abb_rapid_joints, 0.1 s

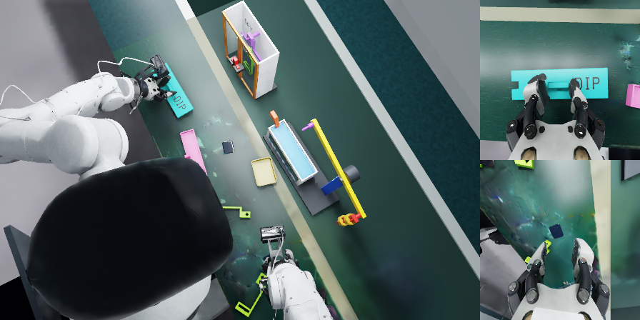R joints 40 -55 -69 -129 -1 9 24, 269 -162 107, 9 24 -97, 95 -32 0, 50. L joints 144 -58 -118 -102 48 -15 -7, 207 527 42, 74 5 -67, 6 -100 -1, 41. Camera 187 -75 1213, 10 21 -97, 90 -45 0
T_ROB_R: MoveAbsJ [39.6,-54.8,-69.0,-129.3,-0.5,8.8,23.6], vmax, fine, tool0;
T_ROB_R: g_MoveTo 49.8;
T_ROB_L: MoveAbsJ [143.5,-57.9,-118.4,-101.9,48.4,-15.1,-7.2], vmax, fine, tool0;
T_ROB_L: g_MoveTo 40.8;

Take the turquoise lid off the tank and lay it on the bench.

T_ROB_R: g_MoveTo 49.1;
T_ROB_L: MoveAbsJ [143.4,-57.9,-118.3,-101.7,48.4,-15.5,-6.7], vmax, fine, tool0;
T_ROB_L: g_MoveTo 32.5;
